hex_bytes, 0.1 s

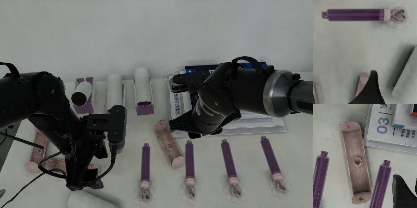R 73 480 354, -8 94 34, 98 1 20, 18. L -132 465 256, 21 98 0, 0 0 -100, 58. Camera 565, -3 74 67, 100 4 0

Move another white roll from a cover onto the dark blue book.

7E88058048127B88DACCB7F67847F383D7E971B67C
